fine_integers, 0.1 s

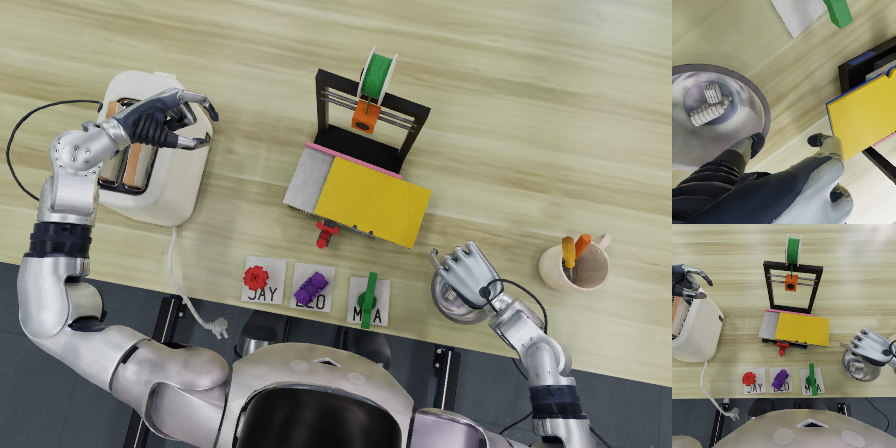R 233 -172 92, 32 20 -93, 48 81 34, 38, tips -2 71 136, 0 123 134, -11 81 86, -26 81 86, -39 85 77. L 328 223 244, -7 -88 -48, 100 -8 -1, 30, tips 2 75 134, 1 120 134, 12 82 88, 27 82 88, 40 86 80. Camera 132 14 819, 17 1 -98, 19 -98 2
23256,-17229,9187,7911,27443,4113,3845,-215,7068,13564,-36,12281,13358,-1144,8064,8635,-2635,8144,8576,-3928,8484,7670,32824,22291,24430,16355,15188,-9789,3042,201,7498,13402,88,11993,13439,1171,8180,8808,2680,8204,8815,4013,8588,7951

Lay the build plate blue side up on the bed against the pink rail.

24617,-15481,8892,6308,26562,5391,4761,-175,6936,13598,28,12530,13370,-1146,8063,8639,-2635,8144,8576,-3928,8484,7669,32834,22288,24422,16353,15193,-9782,3313,212,7535,13390,95,11952,13432,1170,8180,8808,2681,8204,8820,4013,8588,7951
